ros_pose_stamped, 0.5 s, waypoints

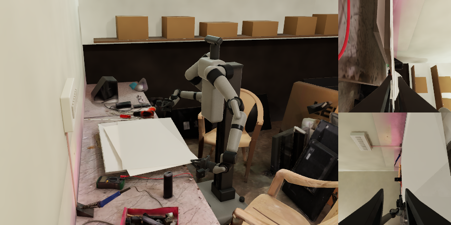R 239 -303 140, 76 65 -1, -1 -1 -100, 27. L 299 395 67, 65 -76 1, 0 1 100, 9. Camera 897 1709 880, -31 -89 -34, -94 33 0
right_pose: {position: {x: 0.2391, y: -0.3026, z: 0.1404}, orientation: {x: -0.645, y: 0.296, z: -0.294, w: 0.640}}
right_gripper: {position: 0.0268}
left_pose: {position: {x: 0.2994, y: 0.3953, z: 0.0675}, orientation: {x: 0.659, y: 0.246, z: 0.246, w: 0.667}}
left_gripper: {position: 0.0086}

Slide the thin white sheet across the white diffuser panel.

right_pose: {position: {x: 0.2390, y: -0.3025, z: 0.1403}, orientation: {x: -0.645, y: 0.296, z: -0.294, w: 0.640}}
right_gripper: {position: 0.0272}
left_pose: {position: {x: 0.3114, y: 0.4195, z: 0.0649}, orientation: {x: 0.646, y: 0.279, z: 0.275, w: 0.655}}
left_gripper: {position: 0.0000}
